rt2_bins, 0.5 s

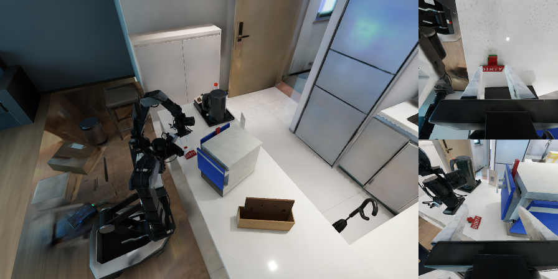R 247 -52 260, 88 44 -18, 44 -90 0, 101. L 287 142 74, 4 -19 -98, 98 22 0, 50. Camera 87 -825 1055, 27 66 -70, 93 -38 0

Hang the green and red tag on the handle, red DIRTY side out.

0 128 128 128 128 128 128 0 129 124 109 128 128 128 129
